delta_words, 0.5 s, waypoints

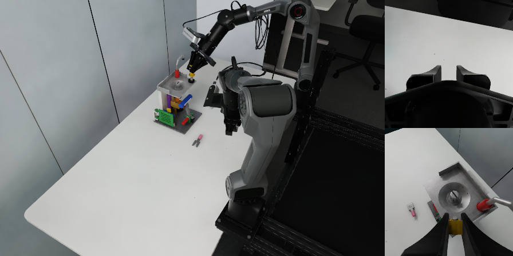R -2 614 997, -59 75 -30, -48 -2 88, 15. L 143 661 714, 16 97 20, -28 24 -93, 23. Camera 851, 0 69 73, 100 0 0

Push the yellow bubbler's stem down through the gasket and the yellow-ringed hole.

R left 1 down 6 tipaway 0 close 15 L right 0 close 1
